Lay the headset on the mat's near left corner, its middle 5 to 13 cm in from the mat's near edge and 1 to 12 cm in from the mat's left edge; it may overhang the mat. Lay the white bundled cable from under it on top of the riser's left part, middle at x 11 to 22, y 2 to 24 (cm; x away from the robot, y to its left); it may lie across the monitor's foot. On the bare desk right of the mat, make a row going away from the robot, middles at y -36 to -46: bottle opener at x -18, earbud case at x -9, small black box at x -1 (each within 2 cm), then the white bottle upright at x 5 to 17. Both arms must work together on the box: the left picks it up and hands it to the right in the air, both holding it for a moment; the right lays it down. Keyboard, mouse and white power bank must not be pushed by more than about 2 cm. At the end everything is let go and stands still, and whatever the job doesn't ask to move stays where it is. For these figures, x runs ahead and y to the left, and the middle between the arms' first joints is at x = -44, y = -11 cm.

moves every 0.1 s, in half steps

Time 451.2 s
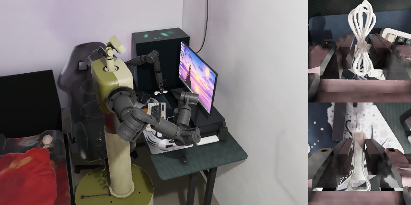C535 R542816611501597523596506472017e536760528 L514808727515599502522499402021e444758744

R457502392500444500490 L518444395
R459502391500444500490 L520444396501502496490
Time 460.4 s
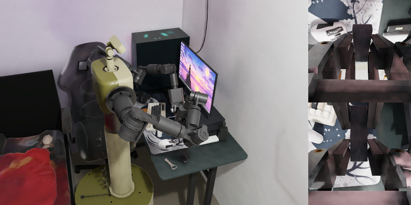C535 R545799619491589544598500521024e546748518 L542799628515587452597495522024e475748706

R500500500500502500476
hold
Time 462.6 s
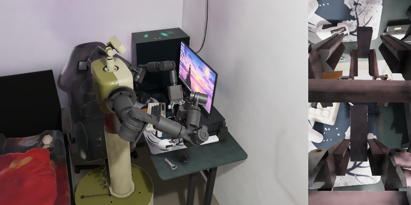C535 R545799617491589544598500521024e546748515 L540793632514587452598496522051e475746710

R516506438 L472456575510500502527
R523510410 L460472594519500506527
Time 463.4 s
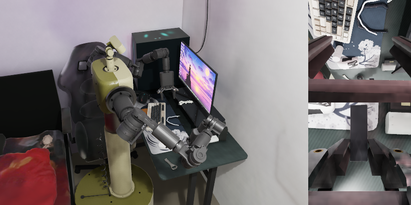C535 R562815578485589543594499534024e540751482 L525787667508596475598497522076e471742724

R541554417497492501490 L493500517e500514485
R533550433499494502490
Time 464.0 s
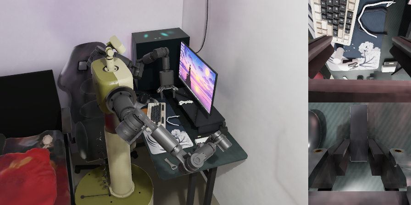C535 R568830566483590541593500538024e537754478 L524786668508597476598497522076e472743723

R500514500500500500524 Le501516481
R500504500500500500524
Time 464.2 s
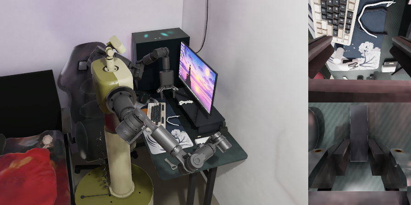C535 R568831566483589541593500538032e536755478 L524786668508597476598497522076e472744721

R500500500500500500522
R498500499500500500508
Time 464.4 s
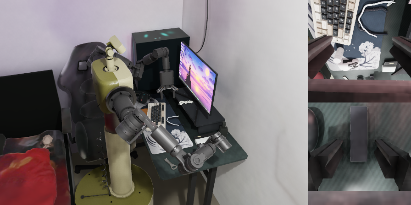C535 R568831566483589541593500538046e536755478 L524786668508597476598498522076e472744721

hold
hold
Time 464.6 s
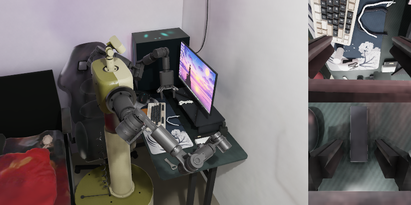C535 R568832566483589541593500538046e536755478 L524786668508597476598497522076e472744720

hold
hold
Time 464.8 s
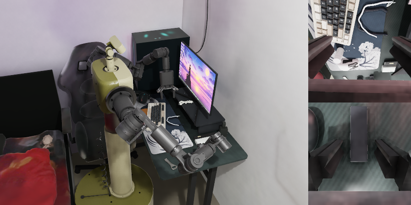C535 R568832566483589541593500538046e536755478 L524786668508597476598497522076e472745720

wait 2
R501486498
R501474496
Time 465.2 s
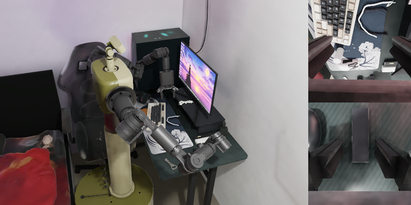C535 R567830566482589541593501538046e536754478 L524786668508597476598497522076e472745720

R489460506500500500514
R476450518500500500514
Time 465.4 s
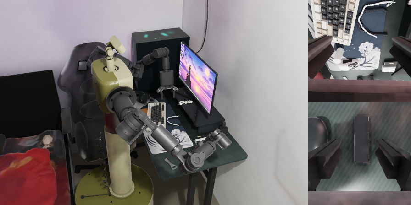C535 R566827567483589541593501537049e537753477 L524786668508597476598497522076e472745720

R452462545499500497511
R431478565
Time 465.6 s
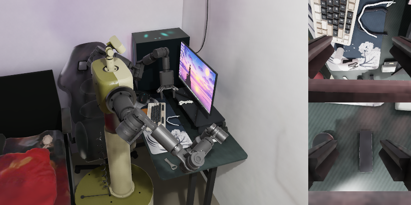C535 R560821573484590541593500536058e538753479 L524786668508597476598497522076e472745720

R421482574498498499500
R420484578496498499500
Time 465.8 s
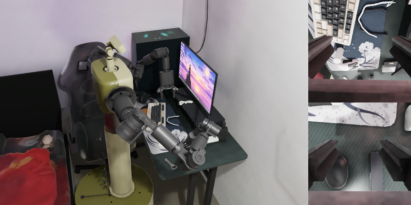C535 R551820581484590540593501536058e539754483 L524786668508597476598497522076e472745720

R418482581
R420482578e501528574
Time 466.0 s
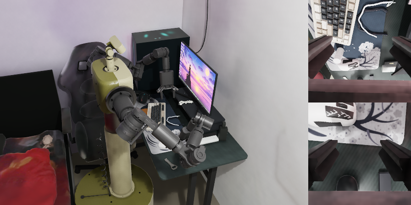C535 R542818590484591539593501537058e539757491 L524786668508597476598497522076e472745720

R420482578498498499500e499526584
R420484578496498499500
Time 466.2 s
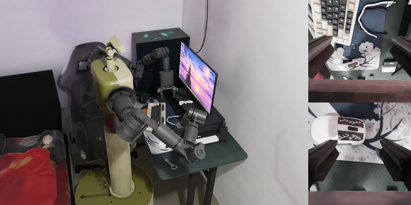C535 R536817596484591538593501536058e539759497 L524786668508597476598497522076e472745720

R416482581
R417482579499498497500
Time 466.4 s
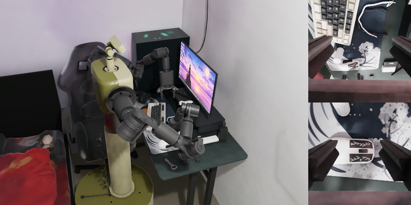C535 R525815606484592537593501537058e538760510 L524786668508597476598497522076e472745720

R423482575496498499500
R430484567
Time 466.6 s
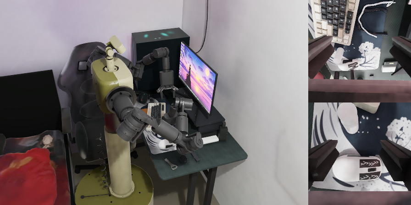C535 R517813614485592536593501537058e537761520 L524786668508597476598497522076e472745720

R452488545
R472492528
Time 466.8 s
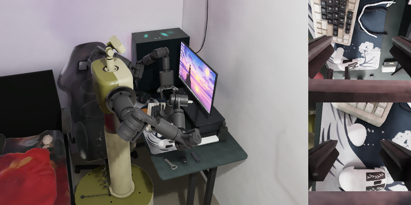C535 R512811618485592536593501538058e536761525 L524786668508597476598497522076e472745720

R489496513
hold
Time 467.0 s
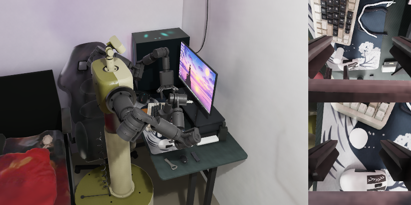C535 R511811620485592536592501538058e535761527 L524786668508597476598497522076e472745720

hold
hold
R498516506
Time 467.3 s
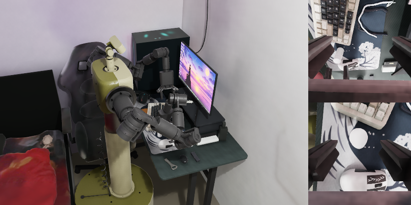C535 R511811620485592536592501538058e535761527 L524786668508597476598497522076e472745720

R494530510
R493538512
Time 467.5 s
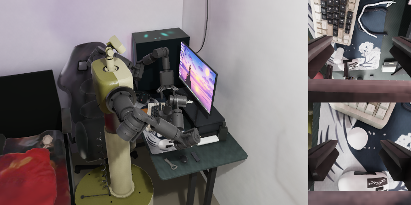C535 R511814620485592536593501538058e534762527 L524786668508597476598497522076e472745720

R491542516
R494540515
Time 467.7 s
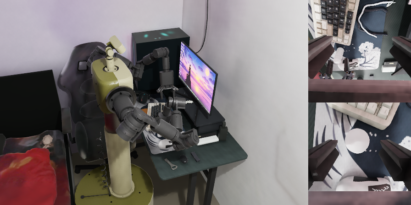C535 R510820622485592536593501538058e532764527 L524786668508597476598497522076e472745720

R495534513
R497518507500500500460
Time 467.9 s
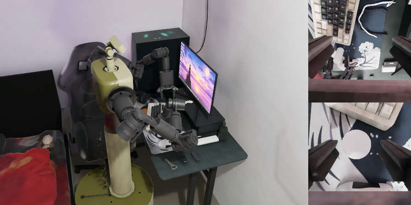C535 R510823624485592536593501538058e531765528 L524786668508597476598497522076e472745720

R499504502500500500460
R500500500501500498460
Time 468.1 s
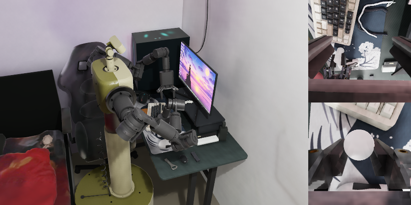C535 R510823624485592536593501538030e531765528 L524786668508597476598497522076e472745720

R500500500501500498471
R500500500500500500471
